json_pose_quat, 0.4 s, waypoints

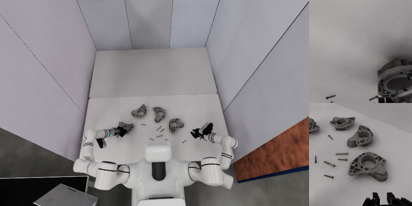R 321 -272 144, 48 47 -74, 67 -74 -4, 20. L 368 240 77, 34 -59 -73, 87 50 -1, 8. Camera -110 17 1386, 48 -1 -88, -3 -100 -1
{"right": {"position": [0.321, -0.272, 0.144], "rotation": [0.145, -0.874, -0.328, -0.328], "gripper": 0.020}, "left": {"position": [0.368, 0.240, 0.077], "rotation": [0.315, 0.463, 0.807, -0.186], "gripper": 0.008}}

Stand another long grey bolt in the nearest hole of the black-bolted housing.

{"right": {"rotation": [0.145, -0.874, -0.327, -0.328]}, "left": {"position": [0.368, 0.240, 0.067], "rotation": [0.314, 0.464, 0.808, -0.185], "gripper": 0.000}}
